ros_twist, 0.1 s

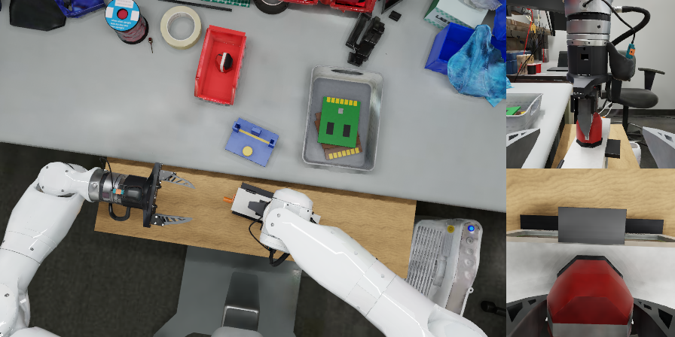R 370 -44 55, 0 0 -100, 18 98 0, 46. L 368 159 139, 0 -100 0, -100 0 0, 67. Camera 419 25 1004, 6 1 -100, 15 -99 0

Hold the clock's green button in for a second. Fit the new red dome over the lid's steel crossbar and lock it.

right_twist: {linear: {x: 0.003, y: 0.003, z: -0.022}, angular: {x: 0.00, y: 0.00, z: 0.00}}
right_gripper: {position: 0.000}
left_twist: {linear: {x: 0.000, y: 0.000, z: 0.000}, angular: {x: 0.00, y: 0.00, z: 0.00}}
left_gripper: {position: 0.068}
